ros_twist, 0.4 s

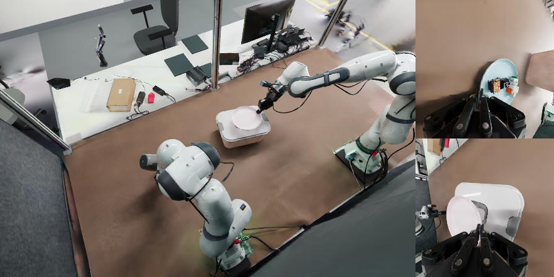R 475 -22 237, 3 54 -84, -7 -84 -54, 3. L 461 528 30, 2 -54 -84, 8 -84 54, 2. Camera -68 648 1243, 45 -25 -86, -49 -87 0

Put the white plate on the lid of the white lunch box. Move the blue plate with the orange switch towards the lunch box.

right_twist: {linear: {x: 0.000, y: -0.003, z: 0.000}, angular: {x: 0.00, y: 0.00, z: 0.00}}
right_gripper: {position: 0.000}
left_twist: {linear: {x: 0.002, y: -0.002, z: -0.001}, angular: {x: 0.00, y: -0.01, z: 0.00}}
left_gripper: {position: 0.000}
